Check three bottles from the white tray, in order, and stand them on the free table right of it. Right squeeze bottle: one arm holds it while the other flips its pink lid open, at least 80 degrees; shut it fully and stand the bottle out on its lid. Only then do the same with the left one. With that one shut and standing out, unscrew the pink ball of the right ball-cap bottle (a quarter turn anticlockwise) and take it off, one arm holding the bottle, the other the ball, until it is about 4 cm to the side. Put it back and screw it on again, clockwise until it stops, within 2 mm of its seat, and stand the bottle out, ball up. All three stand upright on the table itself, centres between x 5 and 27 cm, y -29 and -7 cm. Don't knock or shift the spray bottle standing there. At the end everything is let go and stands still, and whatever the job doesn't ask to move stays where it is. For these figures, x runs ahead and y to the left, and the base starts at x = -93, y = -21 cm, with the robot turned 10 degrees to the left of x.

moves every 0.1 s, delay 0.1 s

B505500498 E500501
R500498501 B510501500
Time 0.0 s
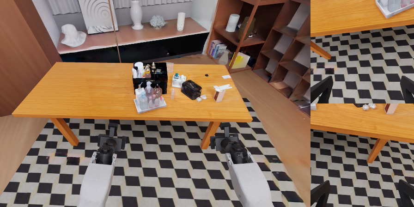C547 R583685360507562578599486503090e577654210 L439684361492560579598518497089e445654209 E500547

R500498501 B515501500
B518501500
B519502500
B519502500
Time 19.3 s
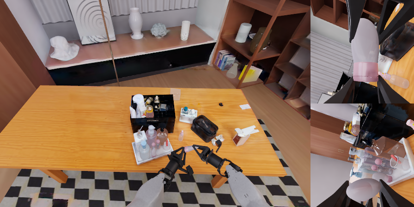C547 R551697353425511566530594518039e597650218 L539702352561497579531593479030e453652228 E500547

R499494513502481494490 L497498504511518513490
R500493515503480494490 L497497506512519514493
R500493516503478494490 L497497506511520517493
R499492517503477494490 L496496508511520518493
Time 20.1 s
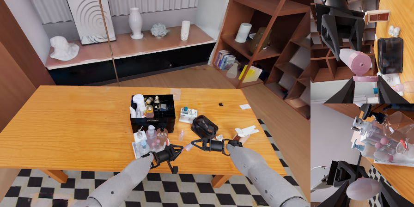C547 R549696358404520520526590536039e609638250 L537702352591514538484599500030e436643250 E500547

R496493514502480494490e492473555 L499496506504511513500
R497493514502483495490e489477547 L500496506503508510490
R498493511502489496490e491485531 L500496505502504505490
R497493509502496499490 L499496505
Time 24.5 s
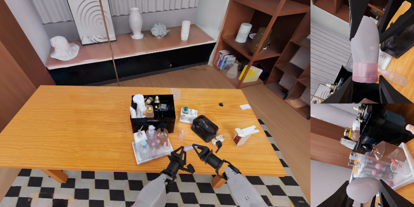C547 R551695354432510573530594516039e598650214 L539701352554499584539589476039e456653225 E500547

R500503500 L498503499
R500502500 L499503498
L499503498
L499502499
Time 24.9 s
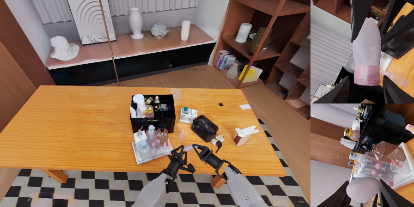C547 R551696354432510573531594516039e598650214 L539700352554499584539589476045e456653225 E500547

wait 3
L490504499
L480507498
R503503502501500496490 L460508493501500501500
R505505505501499492490 L444508487
R510509510502499486490 L435500478502500503500
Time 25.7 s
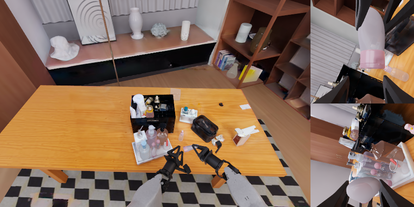C547 R551697353432512572533593516039e599650214 L532701351555499583537590476045e451652223 E500547

R511503511503500490490 L456497482
R514502515504499488490 L458490479502500502500
R509502509502499492490 L474491485
R514507514503499486490 L465483481502501501500
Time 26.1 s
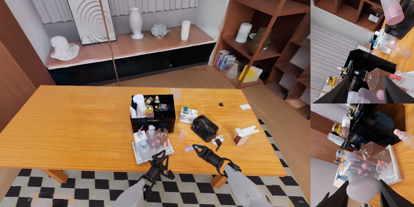C547 R553700356433521571547586519039e602648217 L513699345555499583534592479045e435650215 E500547

R517512517504499480490 L446486476502500503500
R522514522505498475490 L443485473503500503500
R524510525506499475490 L447491476502500503500
R524510525506499475490 L467493482
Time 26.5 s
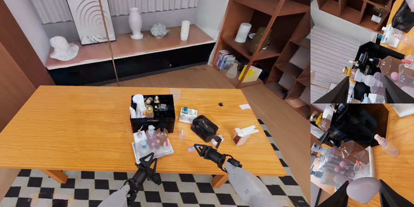C547 R559707361440536571569568524039e606646223 L495693337555498583530593482045e421646206 E500547

R521510523506498476490 L482492487501501500500
R521512522506498476490 L493494493
R522512523506498476490 L496497497
R522514523505498476490 L498498499
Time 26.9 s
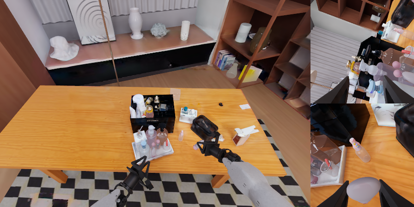C547 R567714369453550573587538530039e609644231 L489692333557499583529594481045e413642202 E500547

R521516523505498477490 L499498499
R518526521505499480490 L499498499
R515535518504499483490
R508536511502500491490
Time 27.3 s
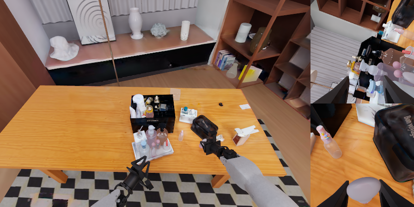C547 R576724376469558575594506534039e608642239 L489692333556498583529594482045e413642202 E500547

R497529506
R496519504
R497512504
R498507503
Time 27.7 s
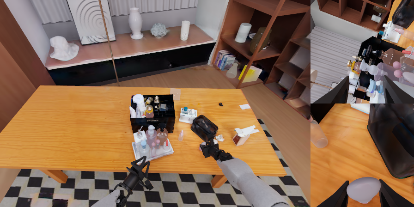C547 R577735377471558576594502534039e601642246 L488691332556498583530594482045e413642202 E500547

R500506501
R499505499
R499504498
R499503498
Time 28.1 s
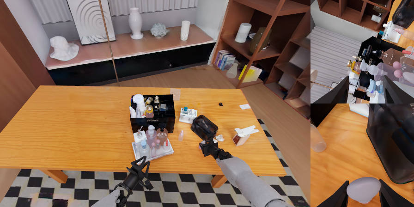C547 R577735380471557577594501534039e600642248 L488691332556498583530594482045e413642202 E500547

R499503498
R499504497
R499503498
R499503498
R499502498
R499502498
R499502498
R499502498
R500502498
R499502498
R499502498
R499502498
R500501499
R500501499
R500502498
R500501499
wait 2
R500501499500500500514
R499501499500500500513
R500501499500500500513
R501495504
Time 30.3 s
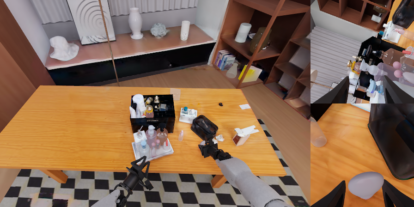C547 R576738377471560575594502535050e599642248 L488691332556498583530594482045e413642202 E500547

R503490509
R502492508
R502493507
R501495505
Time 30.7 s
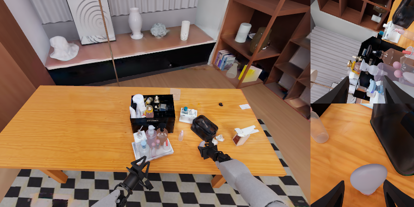C547 R576739376471559575594502535051e599643247 L488691332556498583530594482045e413642202 E500547

R501497503
hold
hold
R503494493
R506489486
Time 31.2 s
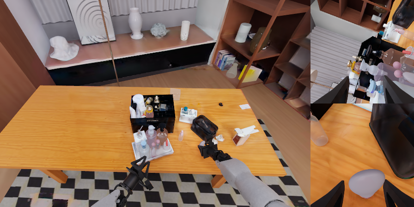C547 R576737378471558576594501535051e600643246 L488691332556498583530594482045e413642202 E500547

R511482472
R516483457
R492485451497495498500
R467487456497492498500
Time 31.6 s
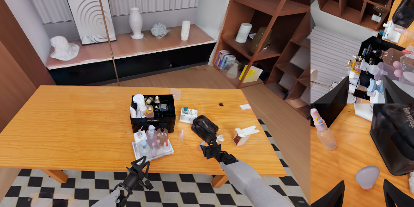C547 R578727370470557577594501535051e609643236 L488691332556498583530594482045e413642202 E500547

R445489468498490499500
R431489477500489501500
R432492482499489500500
R434492483499490500500
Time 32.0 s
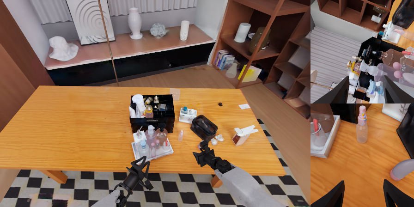C547 R558722358462559571588500547051e613643227 L488691332556498583530594482045e413642202 E500547

R435492483499490500500
R435489486500490500500
R434488487500490500500
R434488487500490500500
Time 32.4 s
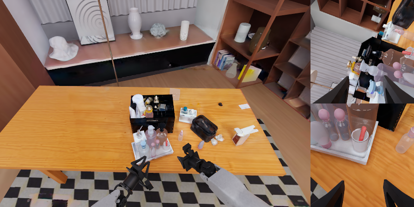C547 R533720351453561564581500559051e608645228 L488691332556498583530594482045e413642202 E500547

R438496494500491500500
R443504502499493500500
R459509512499496500500
R472511516
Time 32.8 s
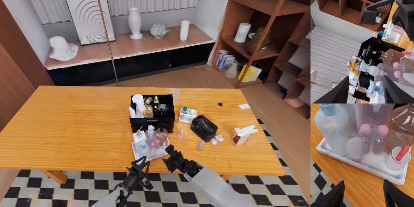C547 R511719349446561558574501568051e598647233 L488691332556498583530594482045e413642202 E500547

R484511514
R491510509
R494507504
R495505501
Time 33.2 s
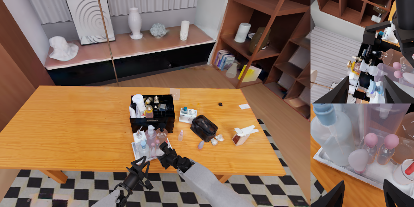C547 R505723354446561558573501568051e591648239 L488691332556498583530594482045e413642202 E500547

R496503500
R496501499
R496501498
R498501498
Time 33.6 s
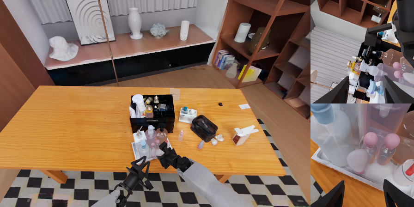C547 R505724354446561558573501568051e590648240 L488691332556498583530594482045e413642202 E500547

R498501498
R498501499
hold
hold
hold
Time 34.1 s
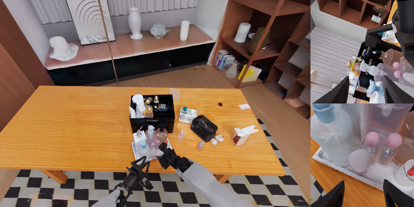C547 R504724354446561557573501568051e589648240 L488691332556498583530594482045e413642202 E500547

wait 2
R495503505
R490508509
R483510513
R478510516
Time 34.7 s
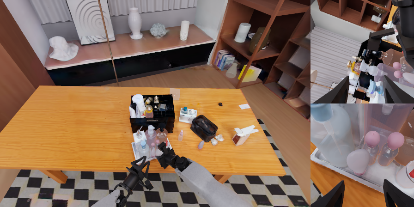C547 R503727356446562557573500568051e586648242 L488691332556498583530594482045e413642202 E500547

R479511516
R483510515
R489508511
R493507507
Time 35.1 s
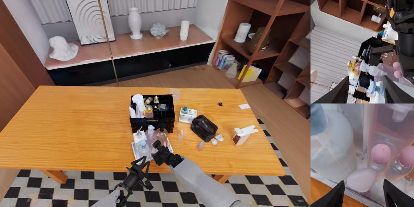C547 R496731362446561557573501568051e577647248 L488691332556498583530594482045e413642202 E500547

R495505504
R497504503
R498502502
hold
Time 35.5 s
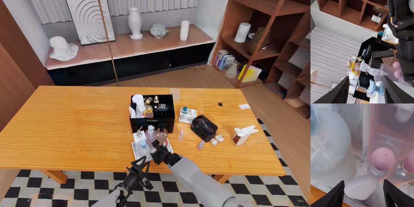C547 R494733363446561557573501568051e573646251 L488691332556498583530594482045e413642202 E500547

hold
hold
hold
R500500499500500500460
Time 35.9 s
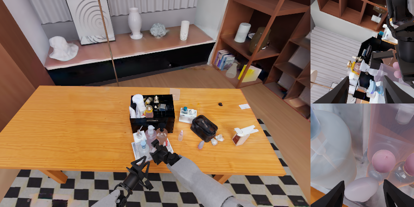C547 R494733364446561558573501568051e573646251 L488691332556498583530594482045e413642202 E500547

R500500499500500500460
R501500499500500500462
R501501499500500500463
R501501500500500500463
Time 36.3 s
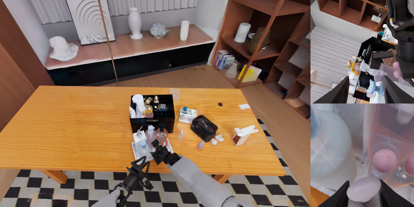C547 R494733364446561557573501568038e573646251 L488691332556498583530594482045e413642202 E500547

R500500500500500500463
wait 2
R501490499
R502480499
R506465496
R513460490
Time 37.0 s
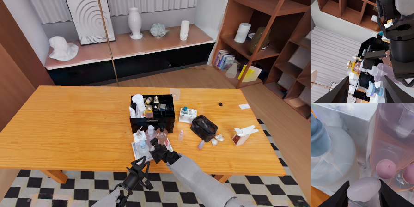C547 R492726363445561557572500569038e576646249 L488691332556498583530594482045e413642202 E500547

R527459486497504507490
R537463485494506513490
R543478486492508517490
R543492487490509519490
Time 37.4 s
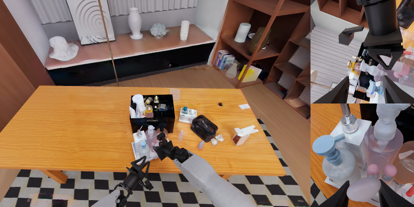C547 R501709360440556558575513565038e589648241 L488691332556498583530594482045e413642202 E500547

R539498489489509521490
R535496490489509522490
R534494493490509522490 L508504505
R536493494490509522490 L517508509
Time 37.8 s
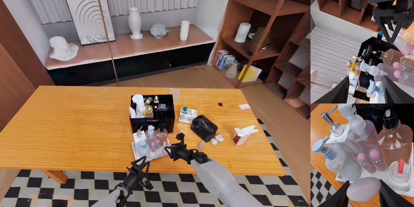C547 R517706357432545558574545550038e595648231 L488692332556498583530594482045e414643203 E500547

R536495493490509522490 L532515517
R537496492489510521490 L546517523502500500500
R536496492489509521490 L556519529
R535496491490509522490 L560521532502500500500
